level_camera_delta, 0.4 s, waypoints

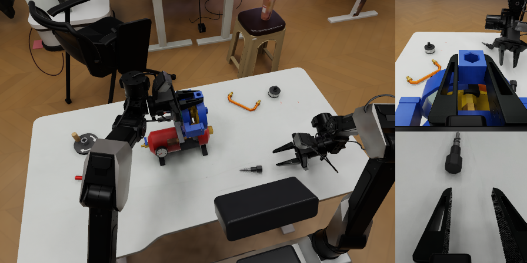R 268 757 417, -86 50 -4, -11 -11 99, 41. L 1 562 512, 97 0 26, 26 0 -97, 24. Camera 805, 0 82 57, 100 0 0

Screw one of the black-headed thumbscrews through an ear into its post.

R506506480488508512499 L500500501501500500476
